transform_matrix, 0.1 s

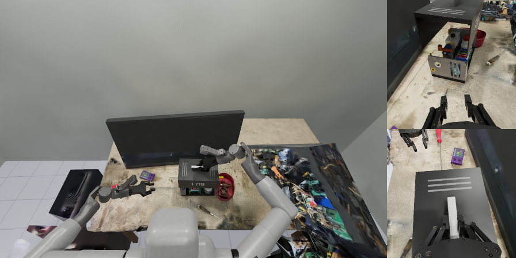R 458 -86 271, 6 76 -64, 100 -3 6, 14. L 387 187 166, 32 -89 -33, -94 -34 0, 30. Camera -82 -40 1149, 70 -2 -72, -2 -100 1
right matrix: -0.023 0.998 0.062 0.458 0.645 -0.033 0.763 -0.086 0.764 0.058 -0.643 0.271; gripper: 0.014
left matrix: 0.115 -0.941 0.318 0.387 -0.311 -0.338 -0.888 0.187 0.943 0.003 -0.331 0.166; gripper: 0.030

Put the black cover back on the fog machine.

right matrix: -0.022 0.999 0.049 0.459 0.645 -0.023 0.764 -0.086 0.764 0.048 -0.643 0.258; gripper: 0.000
left matrix: 0.116 -0.941 0.318 0.387 -0.312 -0.339 -0.888 0.187 0.943 0.004 -0.332 0.167; gripper: 0.031
